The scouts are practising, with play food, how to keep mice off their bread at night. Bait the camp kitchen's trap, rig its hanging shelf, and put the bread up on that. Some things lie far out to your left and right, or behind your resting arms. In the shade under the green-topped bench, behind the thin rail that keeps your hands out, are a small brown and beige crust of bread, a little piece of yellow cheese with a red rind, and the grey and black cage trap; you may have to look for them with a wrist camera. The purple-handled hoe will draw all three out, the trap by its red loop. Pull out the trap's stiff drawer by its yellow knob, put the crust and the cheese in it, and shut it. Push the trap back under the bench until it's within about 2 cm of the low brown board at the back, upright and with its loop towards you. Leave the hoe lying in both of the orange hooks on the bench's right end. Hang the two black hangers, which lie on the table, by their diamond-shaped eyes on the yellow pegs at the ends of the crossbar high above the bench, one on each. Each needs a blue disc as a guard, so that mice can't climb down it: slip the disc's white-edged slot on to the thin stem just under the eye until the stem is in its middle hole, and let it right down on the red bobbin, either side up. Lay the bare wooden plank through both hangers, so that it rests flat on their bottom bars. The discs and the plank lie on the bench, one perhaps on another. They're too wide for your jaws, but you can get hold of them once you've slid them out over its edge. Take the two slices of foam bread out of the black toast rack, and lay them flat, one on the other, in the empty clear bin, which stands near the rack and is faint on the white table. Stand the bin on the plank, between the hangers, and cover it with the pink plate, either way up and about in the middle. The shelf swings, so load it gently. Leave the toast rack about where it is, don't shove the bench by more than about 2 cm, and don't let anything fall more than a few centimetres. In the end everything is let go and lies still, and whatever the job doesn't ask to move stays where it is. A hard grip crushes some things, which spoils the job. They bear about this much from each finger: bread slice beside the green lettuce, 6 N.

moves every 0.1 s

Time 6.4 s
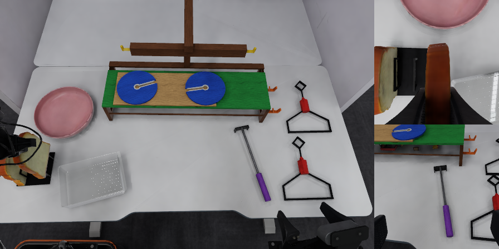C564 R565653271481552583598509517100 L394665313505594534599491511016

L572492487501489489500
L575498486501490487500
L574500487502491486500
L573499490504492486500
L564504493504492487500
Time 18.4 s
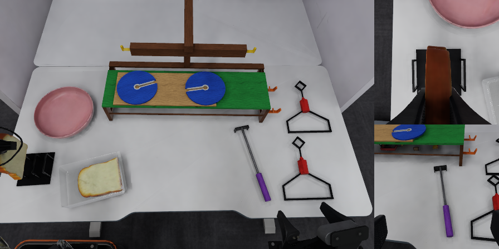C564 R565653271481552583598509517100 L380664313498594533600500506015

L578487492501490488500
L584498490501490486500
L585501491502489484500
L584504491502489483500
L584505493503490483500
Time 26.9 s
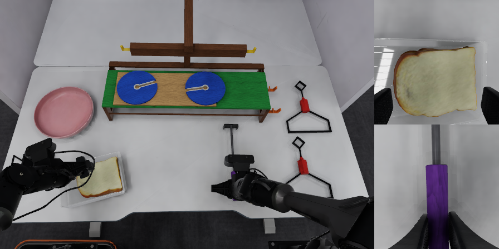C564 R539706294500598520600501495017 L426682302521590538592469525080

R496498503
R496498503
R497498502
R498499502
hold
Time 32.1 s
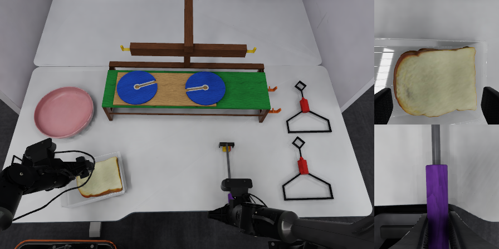C564 R536705277497598519600503498018 L426682302521590538592469525080

R502490526504495499490
R497490539503490498490
R492492548501485499490
R490496549500483498490
R493506532499488499490
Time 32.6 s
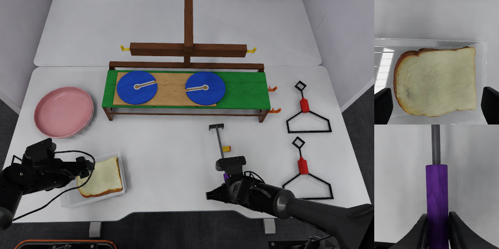C564 R534702292496598521599501511018 L426682302521590538592469525080

R495514517499493500490
R498513506
R500507502
R501503501
R502501500
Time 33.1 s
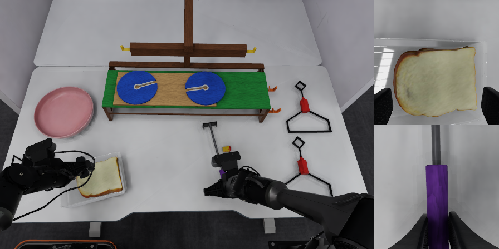C564 R532705296495598520599502517018 L426682302521590538592469525080

R503501500
R503501500
R502501500
R502501499
R502501499
hold
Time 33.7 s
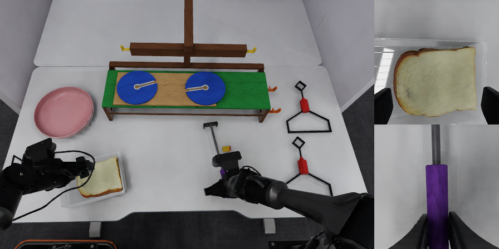C564 R533706296495598520599501517018 L426682302521590538592469525080

hold
hold
hold
R497500511
R495499521
R491498536
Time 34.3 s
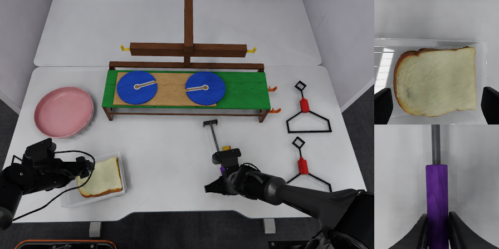C564 R533706300495598520598501518018 L426682302521590538592469525080

R488496545
R489496547501501500490
R490496546
R492497545501501500490
R491498545
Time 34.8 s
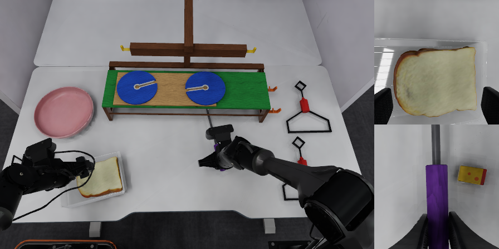C564 R529705319494597523598502517018 L426682302521590538592469525080

R491498545501501500490
R490499545
R492499537501501500490
R494499529
R496499516
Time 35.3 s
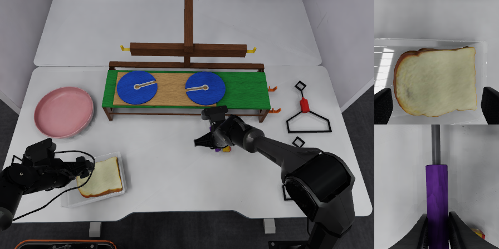C564 R526706335494597525598502517018 L426682302521590538592469525080

R498499507
R499499502496501500490
R499499501494501499490
R499498501492501499490
R499498501492501499490
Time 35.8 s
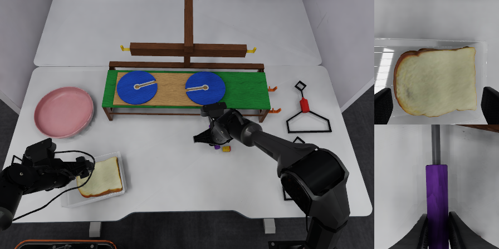C564 R526706337495598520599502517018 L426682302521590538592469525080

R499498500494501499490
R499498499497501500490
R500499491
R502499483
R503499473
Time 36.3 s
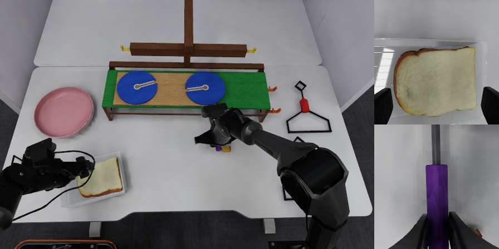C564 R528706334496599516599501517018 L426682302521590538592469525080

R503498468
R503498461
R505498456
R506498454500500500490
R506498453
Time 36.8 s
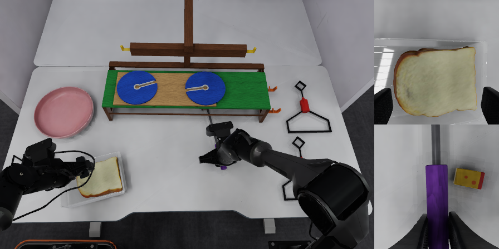C564 R531707317496599515599501517018 L426682302521590538592469525080

R505498454
R506498453
R506498454
R506498454
R506498455
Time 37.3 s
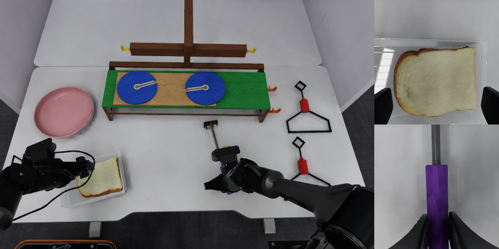C564 R534707297497599515599500517018 L426682302521590538592469525080

R506498455
R504498464
R503498472
R500498485
R499498493
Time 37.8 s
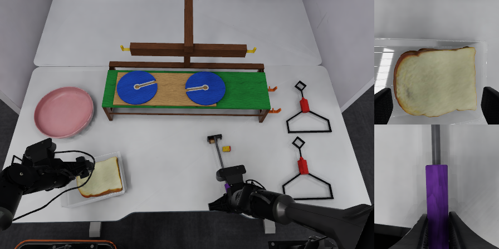C564 R536706285497599515599500516018 L426682302521590538592469525080

R496494504502500502490
R494489511504500502490
R480487513505501502490
R466487513505503502490
R452490511503505501490
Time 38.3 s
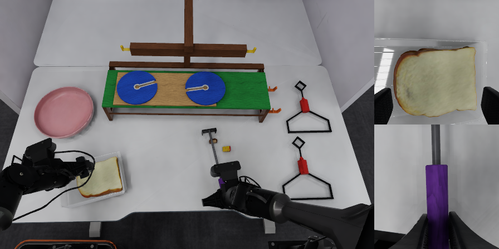C564 R529703289494598520599503516018 L426682302521590538592469525080

R446494508500506499490
R443496507499507499490
R443497506499507499490
R443497504499508499490
R443497503498508499490
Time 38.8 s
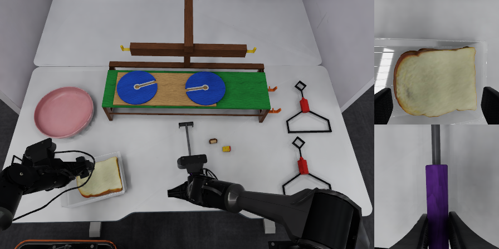C564 R505702294495598521600503509018 L426682302521590538592469525080

R443496503498508499490
R444496503498508499490
R449498502498507499490
R454500501498507499490
R471507498498505499490
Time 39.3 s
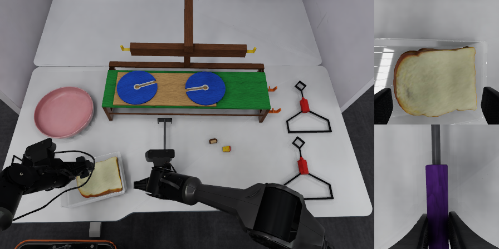C564 R483702298496598521600504500018 L426682302521590538592469525080

R485513496499504498490
R496510495
R498505496
R497499497
R497497498
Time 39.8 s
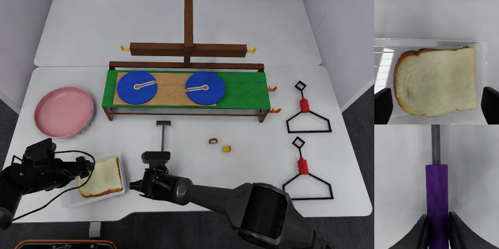C564 R481706297498598519600502498018 L426682302521590538592469525080

R498497498
R498497498
R499498498
R500499498
hold
